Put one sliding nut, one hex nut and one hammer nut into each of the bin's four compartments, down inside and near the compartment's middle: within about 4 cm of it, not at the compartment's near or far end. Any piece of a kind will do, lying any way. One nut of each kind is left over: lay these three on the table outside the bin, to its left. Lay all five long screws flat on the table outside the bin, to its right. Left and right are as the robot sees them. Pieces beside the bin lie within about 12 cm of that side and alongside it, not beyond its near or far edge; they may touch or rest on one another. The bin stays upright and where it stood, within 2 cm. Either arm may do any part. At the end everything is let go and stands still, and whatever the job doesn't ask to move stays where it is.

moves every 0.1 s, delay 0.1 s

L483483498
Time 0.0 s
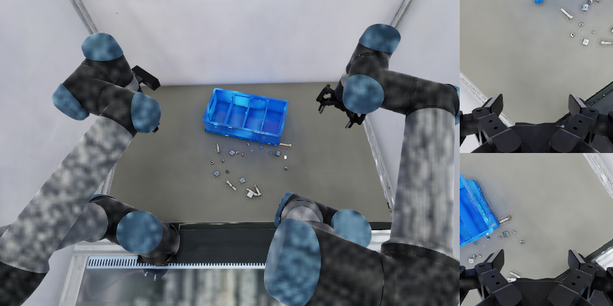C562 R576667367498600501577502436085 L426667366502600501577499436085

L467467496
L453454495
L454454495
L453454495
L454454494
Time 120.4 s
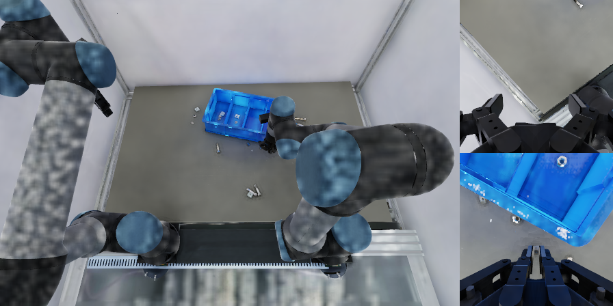C562 R535730377499600501597500524009 L401642364502600501577499436085

R494437515501483500491
R488444531500476500491
R483449540500477500491
R480453548500476499491
R479454547500477499491
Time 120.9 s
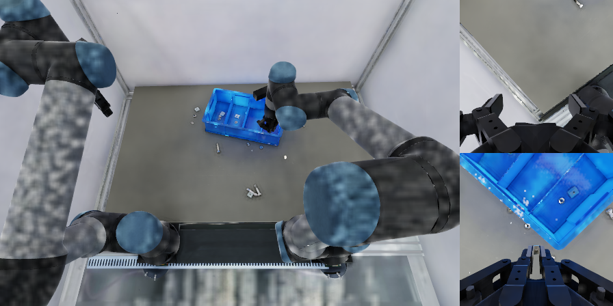C562 R531704388499600501587500549009 L401642364502600501577499436085

R487470531499485500491
R494486514500493500491
hold
hold
hold
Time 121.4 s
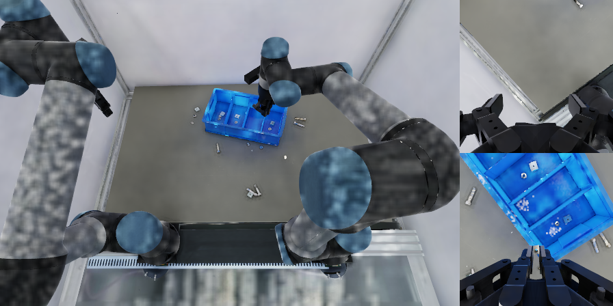C562 R527695398500600501577500563009 L401642364502600501577499436085

hold
R498507506500498500491
R493529522500492500491
R487558539499484500491
R482584549499478500491
R480595546499476500491
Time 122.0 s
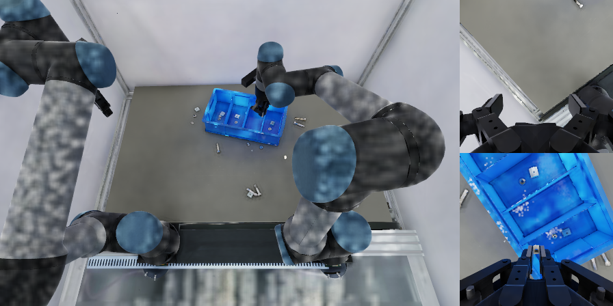C562 R523712409500600500566500575009 L401642364502600501577499436085

R482590536500479499491
R488564522500485499491
R494531509500493500491
R498508502
hold
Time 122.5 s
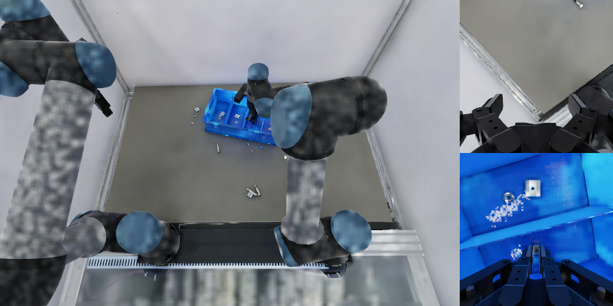C562 R518737418500600500550500587009 L401642364502600501577499436085

hold
hold
R500500501500500500514
R500500501500500500507
R500489500500500500507
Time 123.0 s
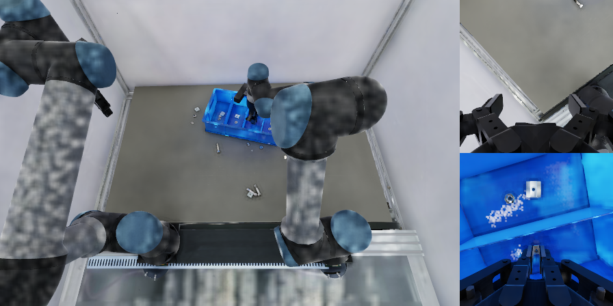C562 R518737418500600500550500587014 L401642364502600501577499436085

R500479500
R497459497500508500510
R493447495500517500510
R478446482500523500509
R466455471501523500500
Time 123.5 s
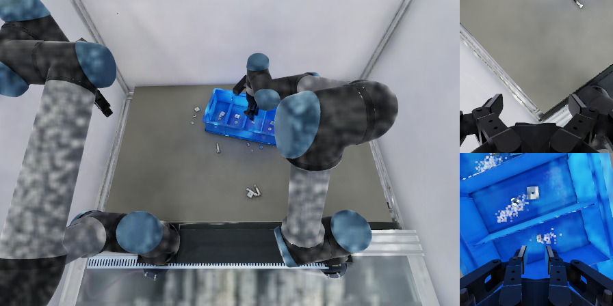C562 R517723417500600499560501580026 L401642364502600501577499436085

R456463462501523500500
R456463461501524500500
R456463460500524500500
R456463460500523500500
R472475475500515500500
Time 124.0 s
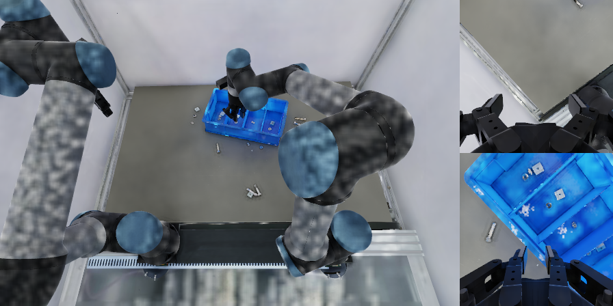C562 R497705399500600500587500550026 L401642364502600501577499436085

R487488489500506500500
R500497499
R500498499
R500498500
hold
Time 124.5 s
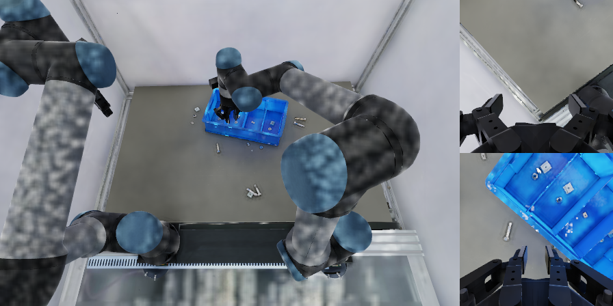C562 R494702396500600500589500545026 L401642364502600501577499436085

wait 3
R495509497500502500500
R482532490500506500500
R467561478500511500500
R460579466500514500500
R463577461500514500500
R475556469499510500500
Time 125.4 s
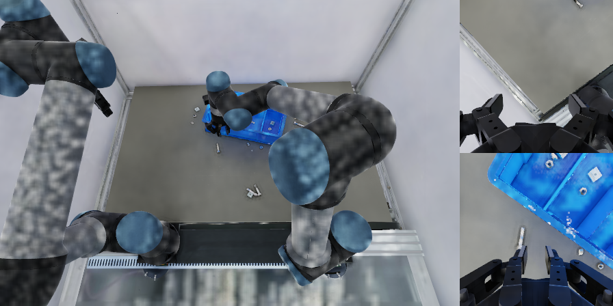C562 R483722388500600500595500533026 L401642364502600501577499436085

R488529483499505499500
R498510494
R500504498
R500503498
R500503499
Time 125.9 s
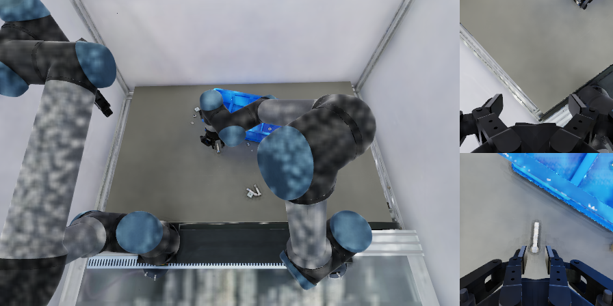C562 R479732383500600500596500526026 L401642364502600501577499436085

R500502499
R500502499
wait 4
R499503503
R498506507
R497508510
R497507511
R498510508
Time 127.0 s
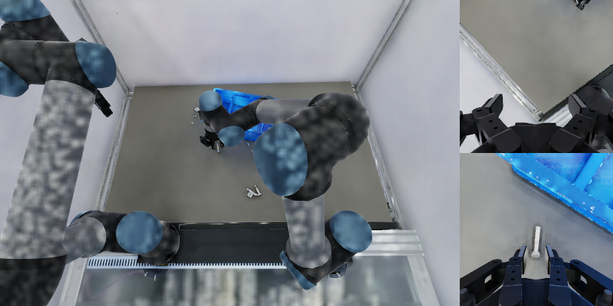C562 R478735384501600499596500527026 L401642364502600501577499436085

R500513506
R501512504
R502509503
R502505502
R502503502
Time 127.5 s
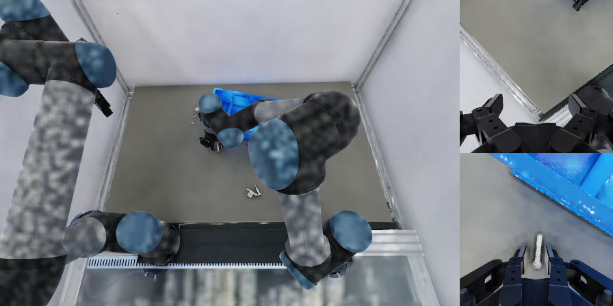C562 R477739385500600500596500527026 L401642364502600501577499436085

R502501502
R502500502
R502499502500500500475
R502499502500500500475
R502499502500500500477
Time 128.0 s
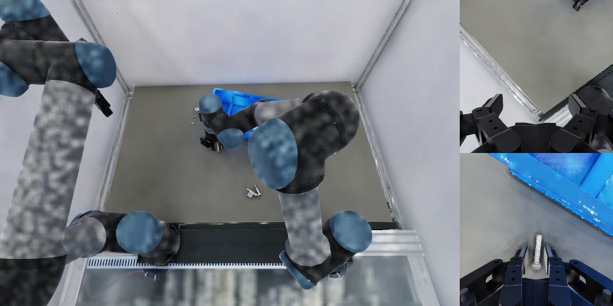C562 R477740385501600499596500527009 L401642364502600501577499436085

R501499501500500501491
R500488501500500501493
R500478500500500500493
R503459501501495500493
R506448502501489500493
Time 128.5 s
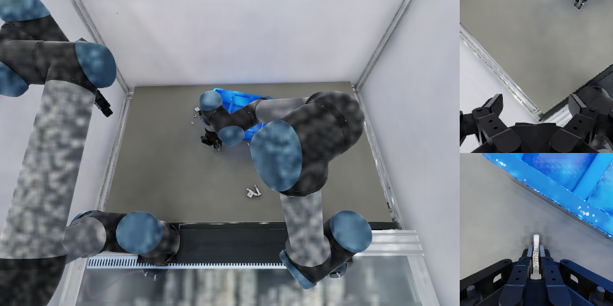C562 R478735386500600499596500527007 L401642364502600501577499436085

R523448507501484501493
R539457511500484500493
R552465514500485500493
R552466513500485500493
R552466513500485500493
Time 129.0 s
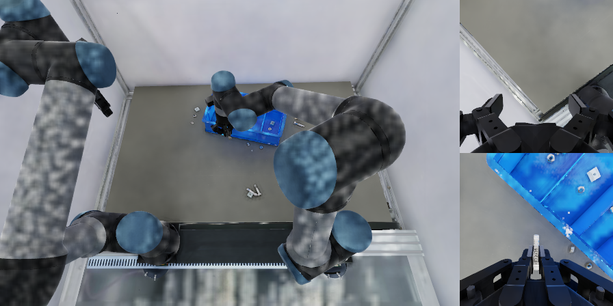C562 R494715390500600500587500550007 L401642364502600501577499436085

R552466513500484500493
R552466513500485500493
R553467512500484501493
R553467512500485501493
R553467512500484500493
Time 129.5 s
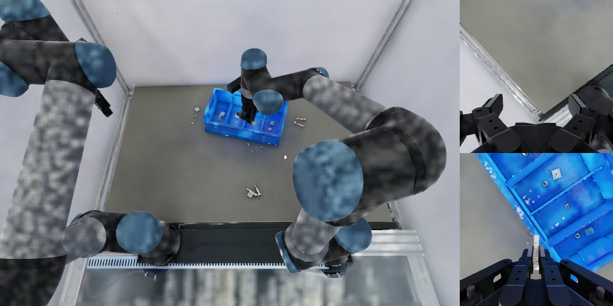C562 R515701395500600499574500567007 L401642364502600501577499436085

R552466512500485500493
R552466513501485500493
R552465513501485500493
R552465513501484500493
R553465513500484500493
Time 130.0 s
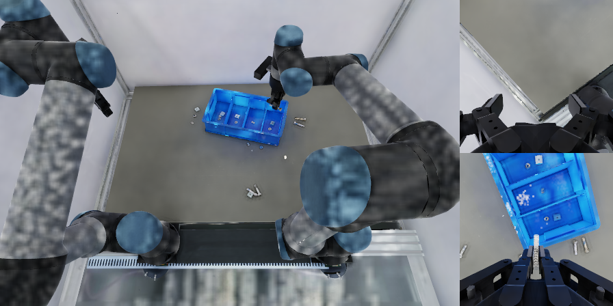C562 R541686401500600500554500584007 L401642364502600501577499436085

R553465513500485500493
R534477509500491500493
R515488504501496500493
R500498500
R500498500
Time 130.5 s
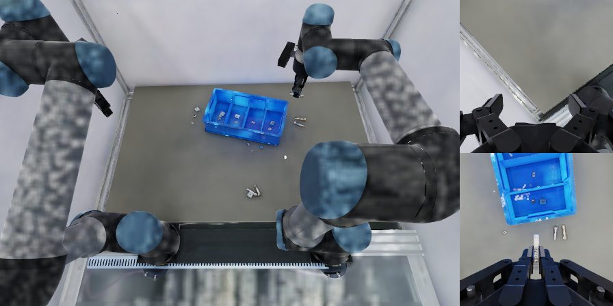C562 R554677405500600499542500591007 L401642364502600501577499436085

hold
hold
R501506503
R506526510
R513554518
R520581520
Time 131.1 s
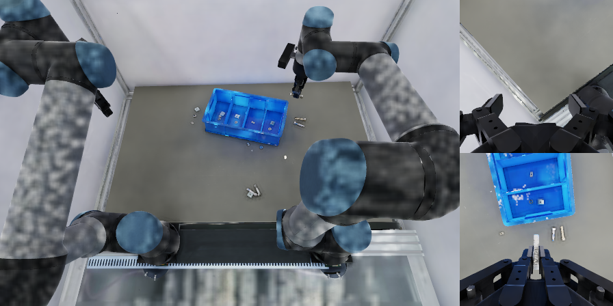C562 R555682407500600500542499591007 L401642364502600501577499436085

R524597517
R525604508
R523600499
R520588491
R515569488
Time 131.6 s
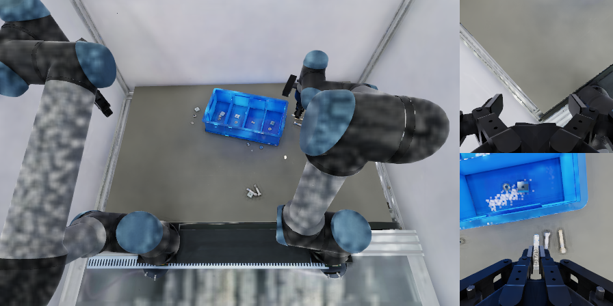C562 R566727411500600501542499591007 L401642364502600501577499436085

R510545489
R504522494
R501507497
R500502499
R500502499
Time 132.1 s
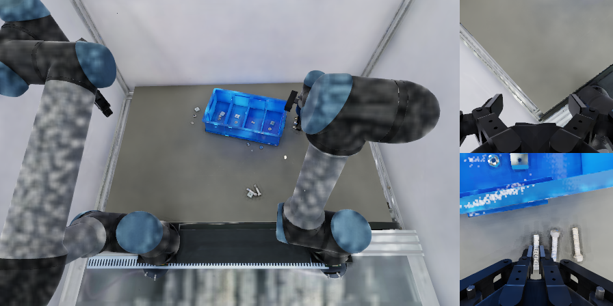C562 R568738409500600500542500591007 L401642364502600501577499436085

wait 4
R500500500500500500514
R500500500500500500508
R500490500500500500508
R500480500
R496477493500508500508
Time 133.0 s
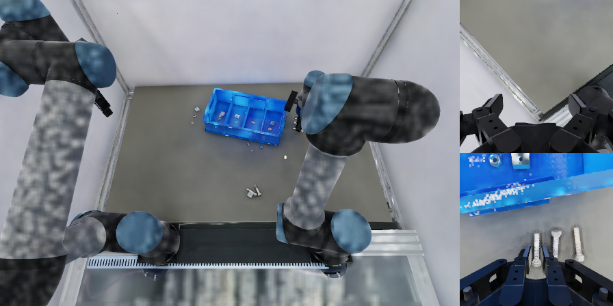C562 R568737408500600500542500591015 L401642364502600501577499436085

R493481487500517500508
R491485482500523500507
R490485482500523500500
R489486481501523500500
R487485481501523500500
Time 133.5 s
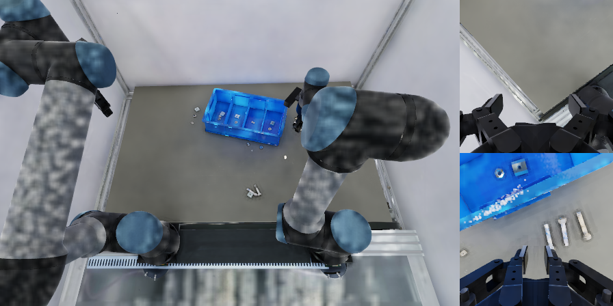C562 R566730402500600499565501576024 L401642364502600501577499436085

R487485481501523500500
R487485481500523500500
R488486480500523500500
R488486480500523500500
R488486480500523500500
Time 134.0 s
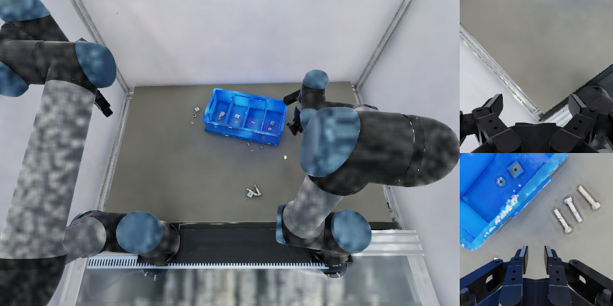C562 R562724394500600500588500547024 L401642364502600501577499436085

R487486480500523500500
R487486480500523500500
R487486480500522500500
R491490487501514500500
R495495494501506500500
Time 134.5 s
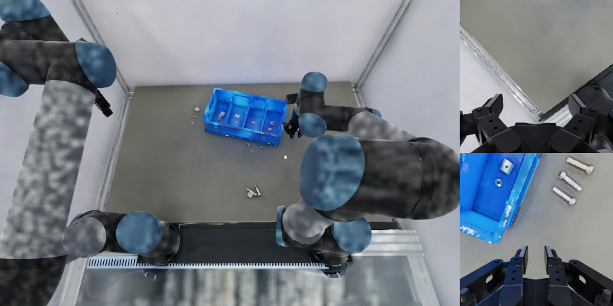C562 R558718386500600499599500513024 L401642364502600501577499436085

R497499499
R497499499
R497499499
R498499499
R498499499
hold
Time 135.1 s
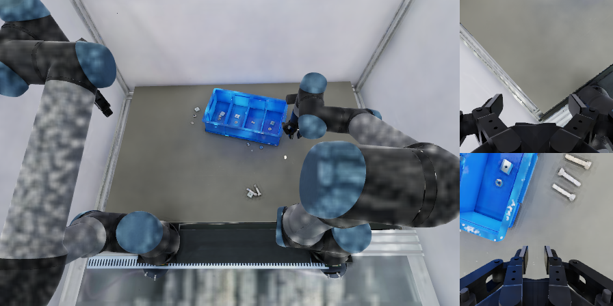C562 R557717385500600500599500511024 L401642364502600501577499436085

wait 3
R495510492500503500500
R485532473500510500500
R477551454500517500500
R479547454499516500500
R489525474499509500500
R497506493
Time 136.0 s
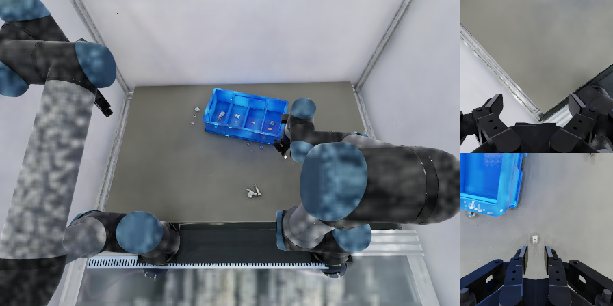C562 R550732371500600500600500494024 L401642364502600501577499436085

hold
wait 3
R500503505
R501506508
R501508511501499500500
R501507511
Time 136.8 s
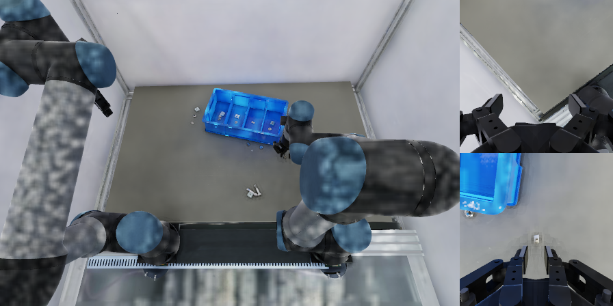C562 R550734372500600499600500493024 L401642364502600501577499436085

R501510508
R501514504
R501513501
R501510500
R501505500
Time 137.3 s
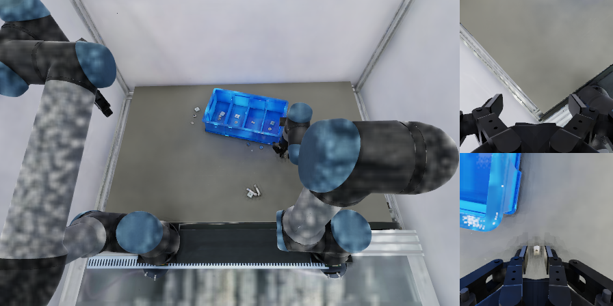C562 R550738374500600500600500494024 L401642364502600501577499436085

R501504500
R501502500
hold
R501500500499500500477
R501500500499500500477
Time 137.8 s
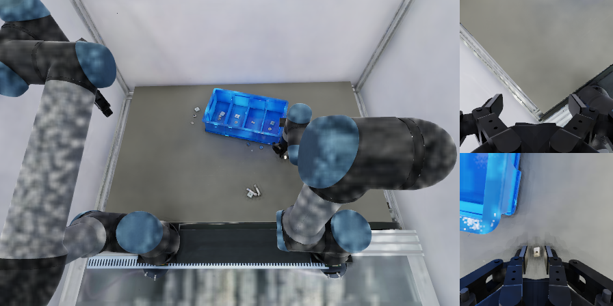C562 R550739374500600500600500494022 L401642364502600501577499436085

R501500500500500500479
R501500500500500500492
R500489500500500500491
R500479500499500500491
R501462500
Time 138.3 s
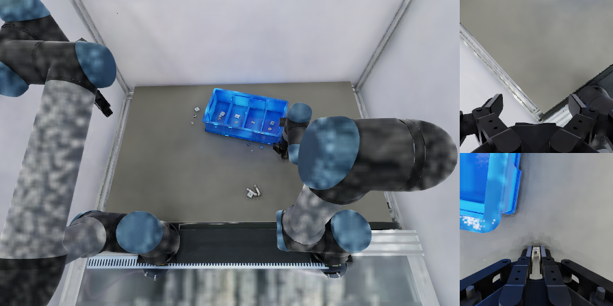C562 R550736373500600500600500494009 L401642364502600501577499436085

R501454501
R499451507501492500491
R497455514501483500491
R492463527501477500491
R489467536500476500491
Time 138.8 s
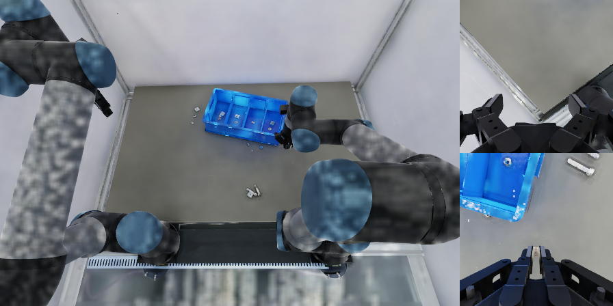C562 R549719376500600500600500506009 L401642364502600501577499436085

R486472542500477500491
R486472541500476500491
R486473541500476500491
R486473541500476500491
R486473541500476500491
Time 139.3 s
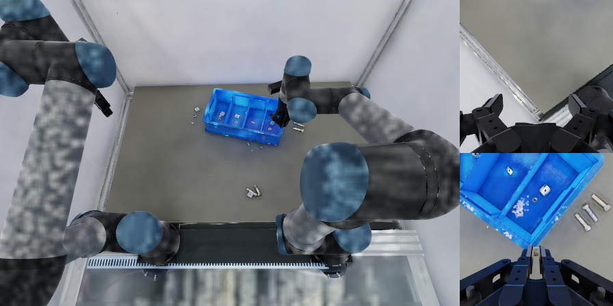C562 R543706396500600500589500545009 L401642364502600501577499436085

R486473541500477500491
R490482526500485500491
R495492512500493500491
R498500499
hold
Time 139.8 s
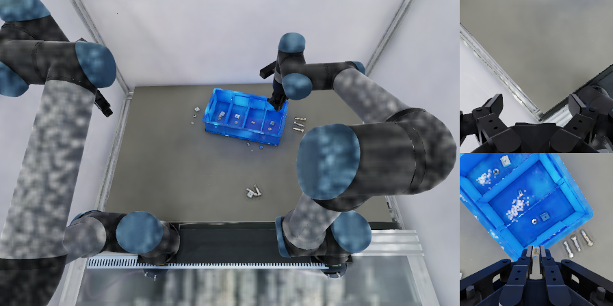C562 R540699407500600500578500562009 L401642364502600501577499436085

hold
hold
R499507502500497500491
R497528509500490500491
R496556515500480500491
R494578517499472500491
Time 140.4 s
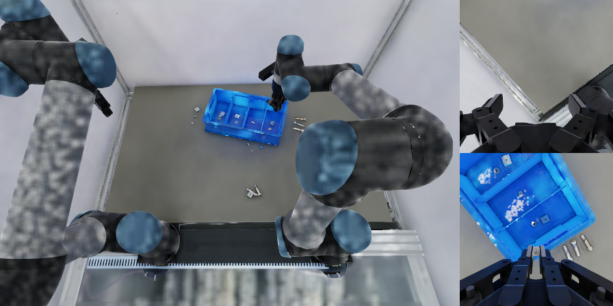C562 R539707409500600500571500570009 L401642364502600501577499436085

R495584512499470500491
R495575507500473500491
R497552501500481500491
R498525499500491500491
R499507498
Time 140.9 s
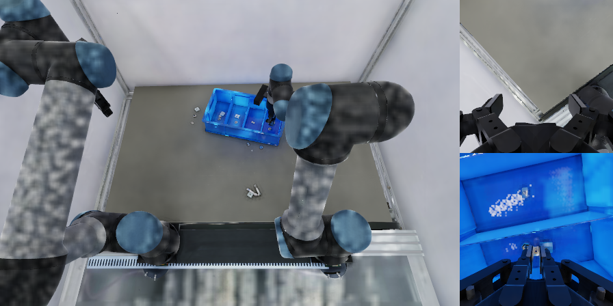C562 R538734413500600500543500590009 L401642364502600501577499436085

hold
hold
hold
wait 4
R500500500500500500514
R500500500500500500507
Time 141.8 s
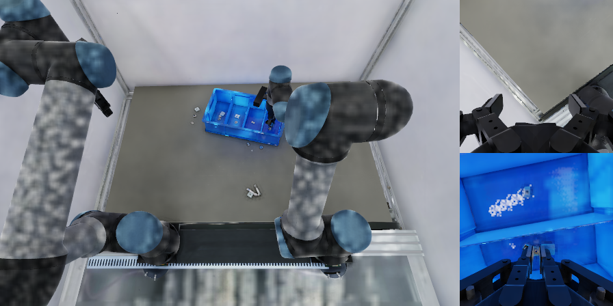C562 R537735413500600500543500590009 L401642364502600501577499436085

R500489500500500500507
R500478500
R499469499500508500519
R499469498500517500519
R496472490500523500517
